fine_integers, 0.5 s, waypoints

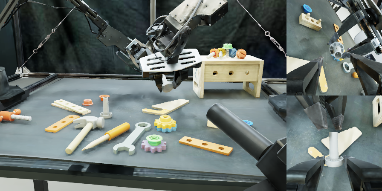R -7 -84 82, 65 12 -75, 31 -94 12, 31. L 46 -58 105, -75 -61 -25, -58 44 68, 42. Camera -755 -118 270, 95 13 -27, 13 -99 0
-700,-8359,8207,28893,5328,11023,3119,4564,-5764,10476,12242,-13576,-737,4170

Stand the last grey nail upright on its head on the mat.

-692,-8359,8204,28893,5327,11023,0,2767,-6848,9905,12166,-13524,-705,4241
